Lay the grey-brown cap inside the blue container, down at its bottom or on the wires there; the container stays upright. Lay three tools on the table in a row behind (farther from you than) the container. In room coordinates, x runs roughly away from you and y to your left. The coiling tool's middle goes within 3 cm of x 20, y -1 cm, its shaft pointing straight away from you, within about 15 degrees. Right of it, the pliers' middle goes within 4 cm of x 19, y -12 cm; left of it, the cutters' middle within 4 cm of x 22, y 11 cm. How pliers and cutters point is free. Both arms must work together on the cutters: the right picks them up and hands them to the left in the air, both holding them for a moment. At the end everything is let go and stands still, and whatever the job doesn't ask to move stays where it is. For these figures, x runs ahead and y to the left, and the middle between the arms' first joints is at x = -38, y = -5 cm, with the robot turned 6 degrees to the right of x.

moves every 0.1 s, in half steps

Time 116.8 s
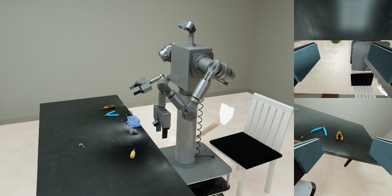C520 R468681800412537471460472587083e589657850 L520681600500600500467500594082e562654610

L497500501500502500500e500500500
R502504501 L494500498500508500500e498496495
L485500499500516500500e496492492
L478500503498524499500e491488488
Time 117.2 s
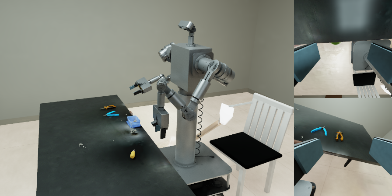C520 R468681800412537471460472587083e589657850 L518682601499600500475500597082e561654610

L469502504498532499500e490484488
L464504504500538500500e488482485
L461506507500542500500e488480485
L459506509500546500500e487478483
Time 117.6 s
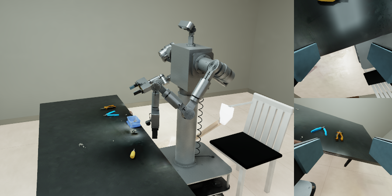C520 R468681800412537471460472587083e589657850 L509683604497600501506499600082e559650607

L458508510500550500500e485474482
L458512510498554499500e485472482
L461514509499554497500e483470481
L461516507501554498500e483470481
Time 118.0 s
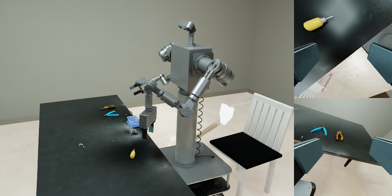C520 R468681800412537471460472587083e589657850 L499686607497600502546499589082e556645604

L462518505500554500500e486468480
L468520501500552500500e486468480
L469522497501552498500e486466480
L473522492501550498500e485464482
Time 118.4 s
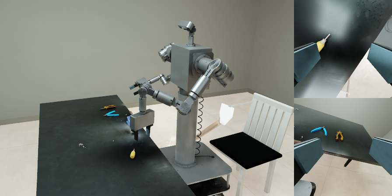C520 R468681800412537471460472587083e589657850 L491691610498600504578499562082e552638601

L475520487500548500500e488466481
L476522483499544502500e490466481
L479520475499540502500e492466482
L481518470497538501500e491466484
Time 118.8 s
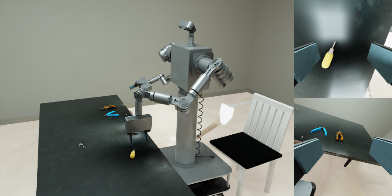C520 R468681800412537471460472587083e589657850 L485696607497600505595501532082e550632597

L482516466497534503500e492468487
L484514460497532503500e495470485
L486512457497528503500e494470487
L488510457497524503500e496472488
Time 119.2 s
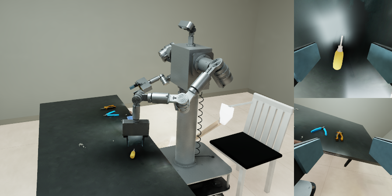C520 R468681800412537471460472587083e589657850 L481700601495600504600505507082e548626595

L490506456494520504500e498476489
L491504459494518504500e498478489
L495502462495514502500e496480492
L495500466497510503500e498484495
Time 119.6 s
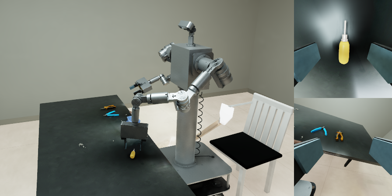C520 R468681800412537471460472587083e589657850 L479701595492600502599508493082e548622594

L497498473497508501500e499488496
L500498481e499492497
L501498490e501494496
L503498491
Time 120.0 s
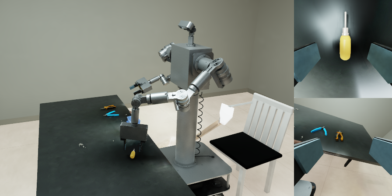C520 R468681800412537471460472587083e589657850 L478701592492600501599508491082e547621594

L503498491
L503498492
L503498492
L505498493
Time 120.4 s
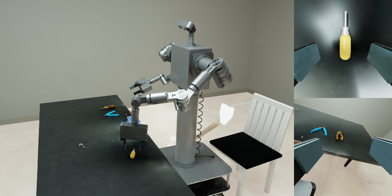C520 R468681800412537471460472587083e589657850 L478701592492600501599508491082e547620594

L504498495
L501500496
hold
hold
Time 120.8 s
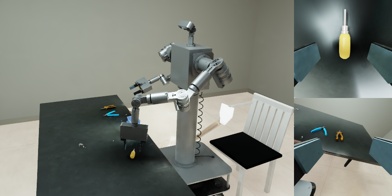C520 R468681800412537471460472587083e589657850 L479701591492600501599508491082e547620593

L501506498500500500464
L501514496500500500464
L501516496500498500478
L501514498500498500494e502526511
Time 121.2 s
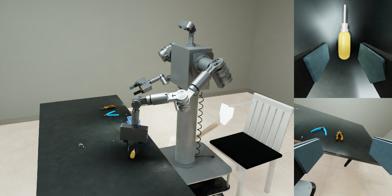C520 R468681800412537471460472587083e589657850 L478703590492600501599508492049e547621594

L500512500e504528512
L501516504
L500512500
L502510501
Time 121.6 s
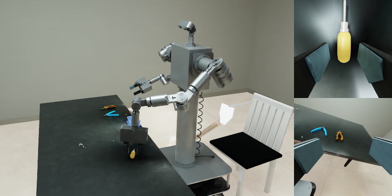C520 R468681800412537471460472587083e589657850 L479705590492600501599508492047e547624596

L502508501
L501508498
L501508498
L500508500
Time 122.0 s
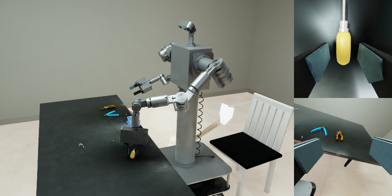C520 R468681800412537471460472587083e589657850 L479707590492600501599508492047e547625596

L500506500
L500504500
L500506500
L500506500e502512505
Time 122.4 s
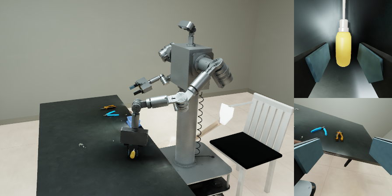C520 R468681800412537471460472587083e589657850 L478708590492600501599509492047e547625597

L502506501e503512503
L501506504
L500506500
L500504500
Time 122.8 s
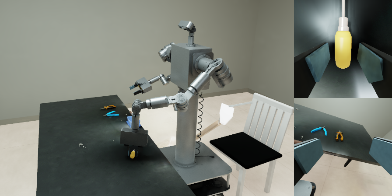C520 R468681800412537471460472587083e589657850 L479709590492600501599508492047e547626598

L500504500
L500506500
L502506501
L500504500
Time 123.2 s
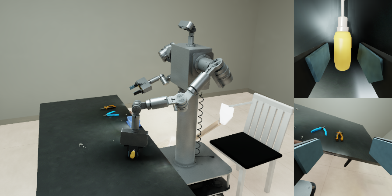C520 R468681800412537471460472587083e589657850 L479710590492600501599508492047e547627598

hold
hold
hold
hold
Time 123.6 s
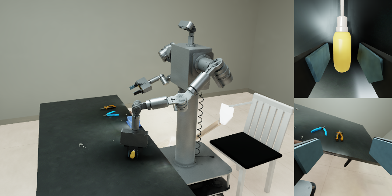C520 R468681800412537471460472587083e589657850 L479711590492600501599508492047e546627599

L500500500500500500460
L500500500500500500460
L500500500500500500469
L500500500500500500476
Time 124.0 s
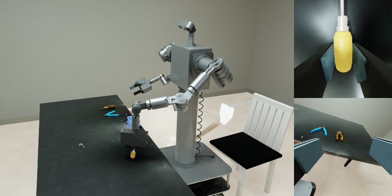C520 R468681800412537471460472587083e589657850 L479711590492600501599508492025e547627599

L500500500500500500476
L502500501500500500476
L500480500
L500460500
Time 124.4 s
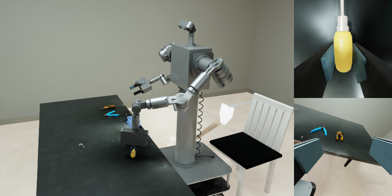C520 R468681800412537471460472587083e589657850 L479708591492600501599508492025e547627598

L495464515503484503490
L489472530505468504490
L488476534506464502490
L487478536506464502490
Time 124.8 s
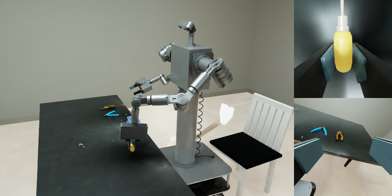C520 R468681800412537471460472587083e589657850 L477702596490599503598510516025e548626597

L487476536506466502490
L487476536508466503490
L487476536508464503490
L487478536506466502490
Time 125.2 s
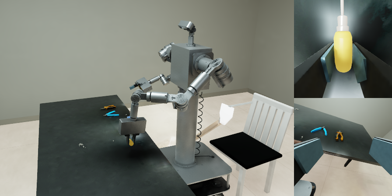C520 R468681800412537471460472587083e589657850 L474696604487599505590510542025e547627599

L487478536506466502490
L489476536506464502490
L489476536506464502490
L486476538508466503490
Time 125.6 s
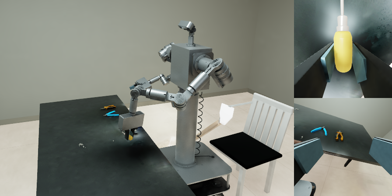C520 R468681800412537471460472587083e589657850 L472691611485599505575508566025e545628602

L486476538508466503490
L489476536506466502490
L489476536506466502490
L487478536505464504490
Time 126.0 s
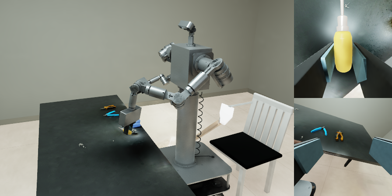C520 R468681800412537471460472587083e589657850 L469686619482598505554506584025e543628606

L487478536505464504490
L488476538508466503490
L486476538508466503490
L487476536506466502490
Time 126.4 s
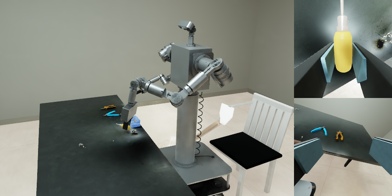C520 R468681800412537471460472587083e589657850 L467682626479598504529502596025e541629611

L489476536506466502490
L486476538508464503490
L493486521504480501490
L498496506
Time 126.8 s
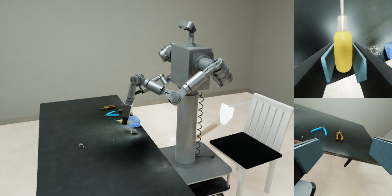C520 R468681800412537471460472587083e589657850 L465678633477597504511499599025e539628616

hold
hold
hold
L497506508502496501490e499502504
L489526526504488501490e496504516
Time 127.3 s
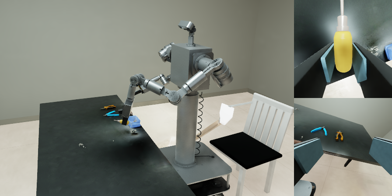C520 R468681800412537471460472587083e589657850 L464679633476597504508498600025e539629617

L480552550508478501490e493506531
L476570568511470500490e491508543
L475580576513466500490e489508554
L478582579512464502490e490508556
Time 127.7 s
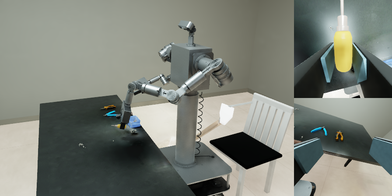C520 R468681800412537471460472587083e589657850 L458694648474596506483489598025e537630626

L482576574510464501490e493506555
L487562561510470501490e493502549
L491548550508476503490e497504537
L496530528504486501490e501504522
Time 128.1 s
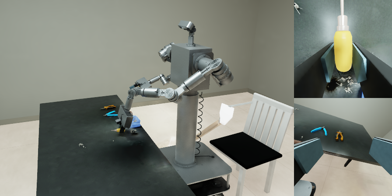C520 R468681800412537471460472587083e589657850 L455706660471595507464482591025e536631635

L500510513e502504507
hold
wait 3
L501504498
L500504500
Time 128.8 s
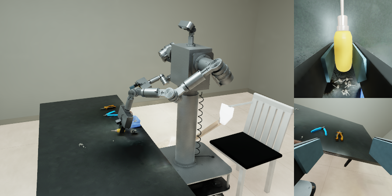C520 R468681800412537471460472587083e589657850 L455707660471595507463482591025e536631636

L500504500
L500504500
L500506500
L500504500
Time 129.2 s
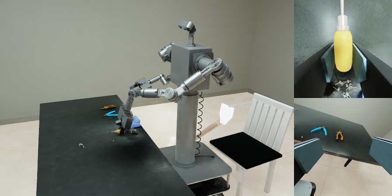C520 R468681800412537471460472587083e589657850 L455708660471595507462482591025e536631636

L500504500
L500504500
L500506500
L500506500
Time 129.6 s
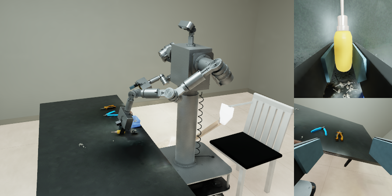C520 R468681800412537471460472587083e589657850 L455709660471595507462482591025e536631637

L502504501e504510499
L500504500
hold
hold
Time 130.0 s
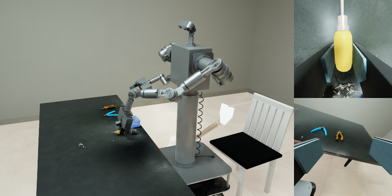C520 R468681800412537471460472587083e589657850 L455709660470595506463483591025e536631638

hold
hold
hold
L500500500500500500518
L500500500500500500518
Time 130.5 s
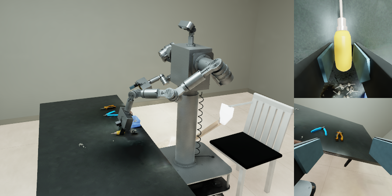C520 R468681800412537471460472587083e589657850 L454709660470595506463482591036e536631638

L500500500500500500513
hold
hold
hold
L500482500
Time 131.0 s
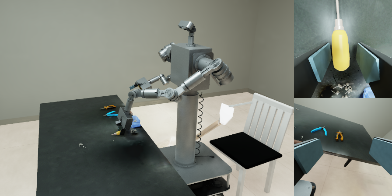C520 R468681800412537471460472587083e589657850 L455709660471595506463483591042e536631638

L500464500
L497458501
L498458499
L509458499514496507500
